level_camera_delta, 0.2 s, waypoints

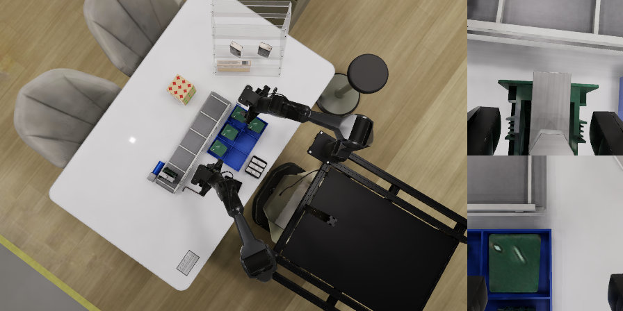R 62 1024 258, -40 88 26, 51 -2 86, 69. L -116 1092 -17, -43 87 25, 48 -1 88, 50. Camera 1187, 0 100 5, 100 0 0

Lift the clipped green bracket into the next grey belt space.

R500500500500500500501 L473479506497505506485
